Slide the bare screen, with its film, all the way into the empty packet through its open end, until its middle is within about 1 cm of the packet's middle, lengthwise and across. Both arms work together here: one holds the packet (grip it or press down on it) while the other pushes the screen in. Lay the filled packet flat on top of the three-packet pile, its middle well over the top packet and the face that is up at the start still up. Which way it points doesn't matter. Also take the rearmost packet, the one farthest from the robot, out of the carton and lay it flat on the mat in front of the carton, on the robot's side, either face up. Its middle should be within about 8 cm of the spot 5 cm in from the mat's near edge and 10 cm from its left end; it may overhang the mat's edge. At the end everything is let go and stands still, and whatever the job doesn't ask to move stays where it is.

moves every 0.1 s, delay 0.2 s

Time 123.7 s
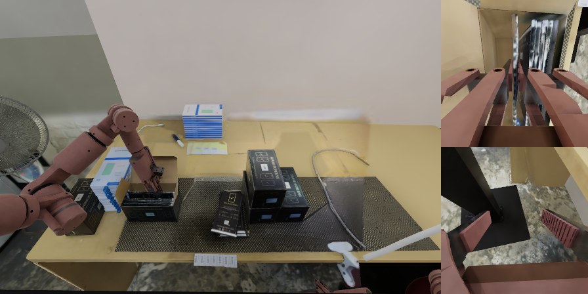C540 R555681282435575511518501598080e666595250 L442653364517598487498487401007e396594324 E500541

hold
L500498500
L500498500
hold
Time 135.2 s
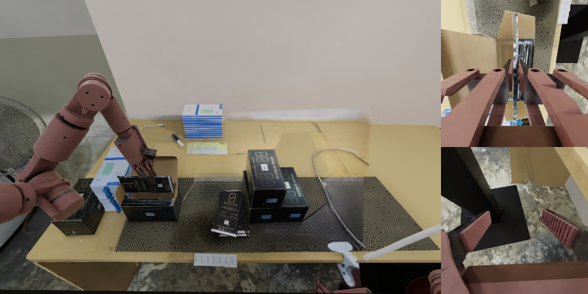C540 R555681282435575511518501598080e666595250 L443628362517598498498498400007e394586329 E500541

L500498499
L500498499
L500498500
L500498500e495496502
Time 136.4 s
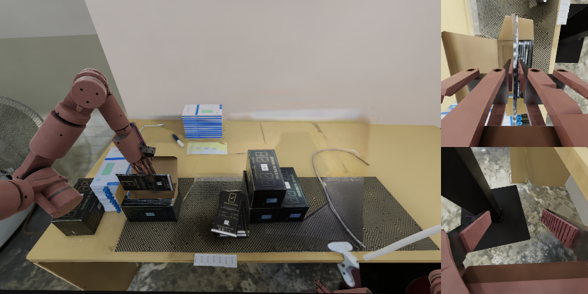C540 R555681282435575511518501598080e666595250 L443625362517599499498499400007e393584330 E500541

Le494498501
Le494498501
hold
hold
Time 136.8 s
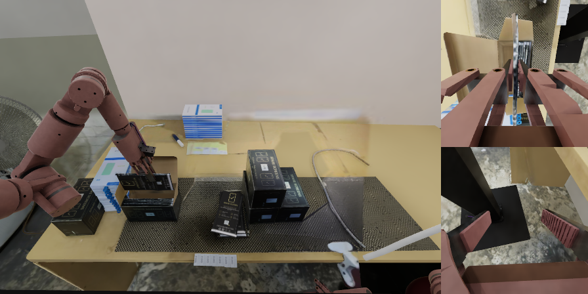C540 R555681282435575511518501598080e666595250 L443625362517599500499500400007e393584330 E500541

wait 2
L500500495
L500500491501500500494
L500500482503500499494
L500500474504500499494
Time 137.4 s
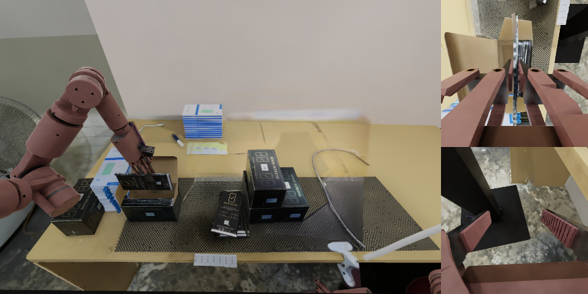C540 R555681282435575511518501598080e666595250 L443624360517599501499501400007e392585329 E500541

L500501468504501500494
L500501464505501500494e489510494
L502508467506501500494e483509494
L500515472507501500494
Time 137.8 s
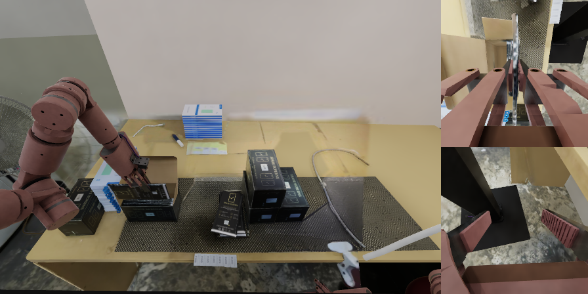C540 R555681282435575511518501598080e666595250 L443624345518598509499509400007e390593325 E500541

L503526478508500500494
L506535483509500500494
L507540485510501501494e487529475
L507543487511501501494e488531468
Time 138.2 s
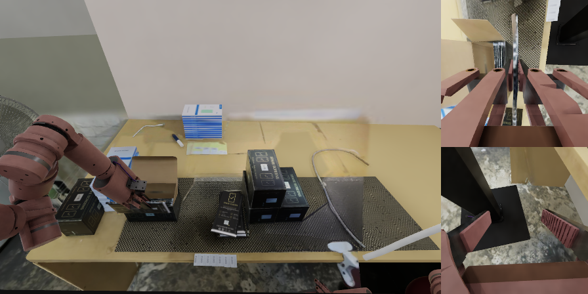C540 R555681282435575511518501598080e666595250 L445634338519596521499522402007e387601318 E500541

L504538487512501501494
L503531487512501501494
L504526485514500500494
L501524483517498499494e546533328
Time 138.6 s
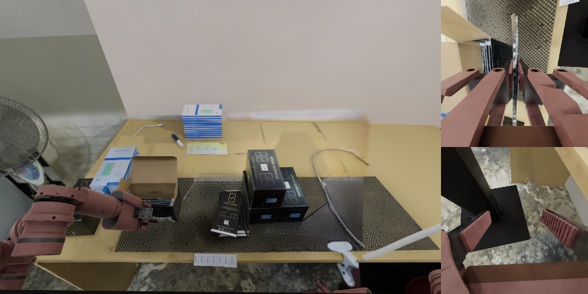C540 R555681282435575511518501598080e666595250 L447648335518589541497542409007e388617291 E500541

L496522483519498500494e517502335
L490523481519497502494e478481376
L494522481518499502494
L498519484518501502494
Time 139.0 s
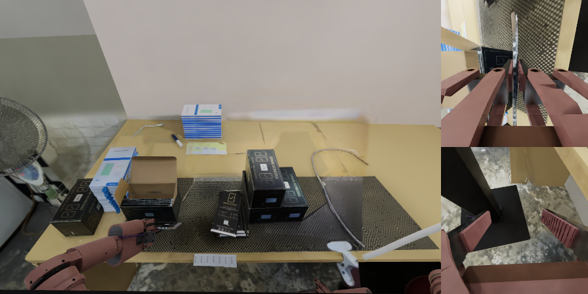C540 R555681282435575511518501598080e666595250 L448655331519573566501567426007e393625240 E500541

L499516488517501501494e475475460
L498515490515501502494e488479468
L496513491509500502494
L499507494505501501494
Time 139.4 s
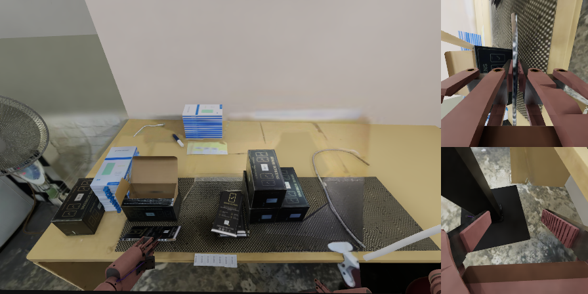C540 R555681282435575511518501598080e666595250 L447661327519553583500584446007e379617221 E500541

L500503498e500497495
Le504497494
hold
hold
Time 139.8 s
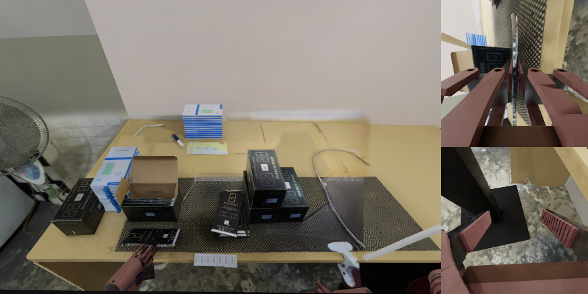C540 R555681282435575511518501598080e666595250 L447663325520549585499587450007e378615218 E500541

hold
L500500499500500500540
L500500499500500500540
L501500498500500500540
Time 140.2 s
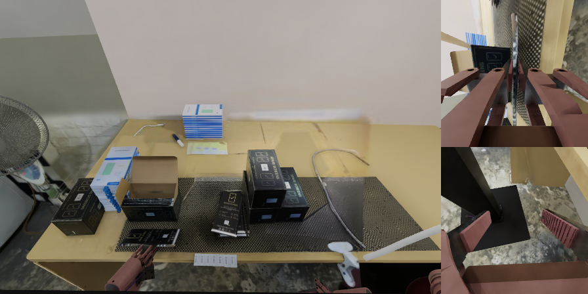C540 R555681282435575511518501598080e666595250 L447663325520549585499587450024e378614217 E500541

L500500497500500500531e507495490
L500500497500500500517e508493488
L498501497500499500508
L499500495
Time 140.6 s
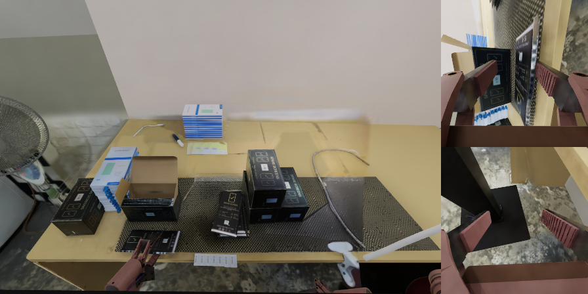C540 R555681282435575511518501598080e666595250 L447663324520549585499587451064e379613215 E500541

L500500493
L500496488
L500492484e503486481
L500482482e507480474
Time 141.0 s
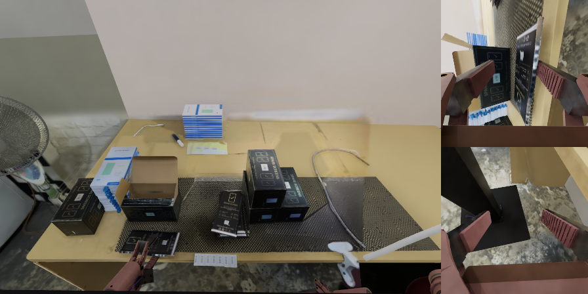C540 R555681282435575511518501598080e666595250 L447661322519548586499587451065e380610212 E500541

L500473482
L500478487
L500485493
L500492497e509488487
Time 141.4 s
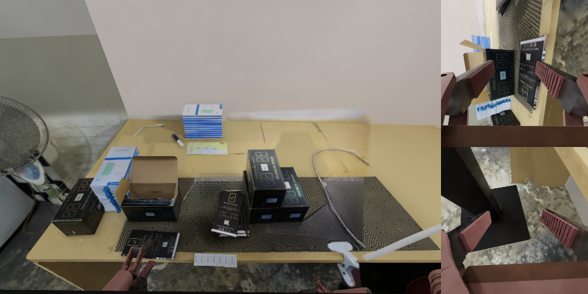C541 R555681282435575511518501598080e666595250 L447652315520548585499587451065e381604204 E500541

Le508491491
L498501499
hold
hold
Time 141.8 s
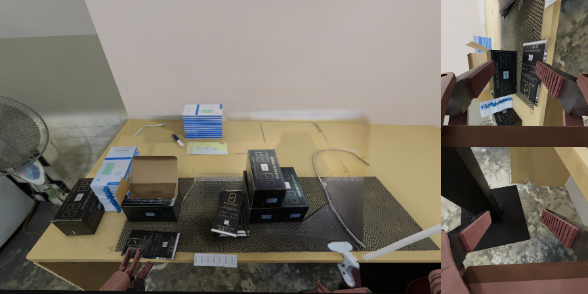C541 R555681282435575511518501598080e666595250 L448650314520548585499587451065e383600200 E500541

hold
hold
hold
hold
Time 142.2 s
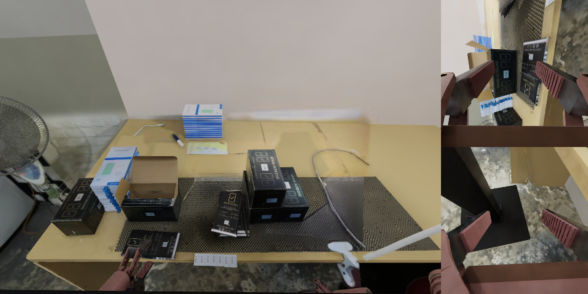C541 R555681282435575511518501598080e666595250 L447650314519548585499587451065e383600201 E500541

hold
hold
hold
hold
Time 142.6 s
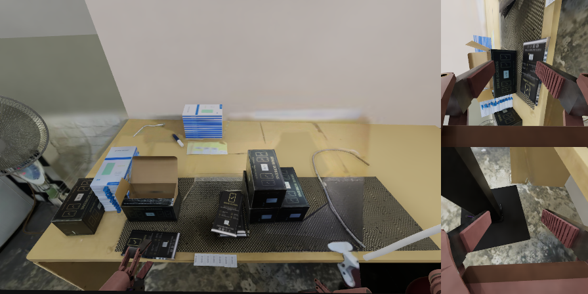C541 R555681282435575511518501598080e666595250 L447650314519548585499587451065e383600201 E500541

hold
hold
hold
hold
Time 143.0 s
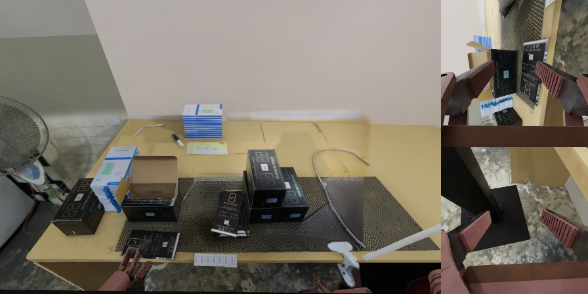C541 R555681282435575511518501598080e666595250 L447650314519548585499587451065e383600200 E500541

done
